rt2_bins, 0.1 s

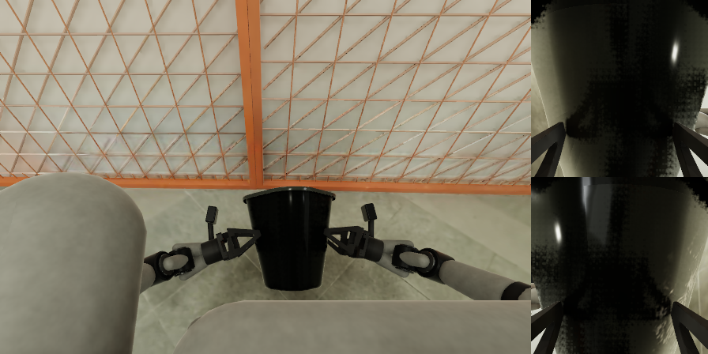R 417 -89 205, 31 95 9, 45 -6 -89, 86. L 413 91 203, 32 -94 9, -43 -6 90, 87. Base. Camera 65 60 798, 68 1 -73, 0 -100 -1

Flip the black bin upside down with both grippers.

0 127 128 128 130 142 122 16 128 127 129 126 141 136 14 128 128 128
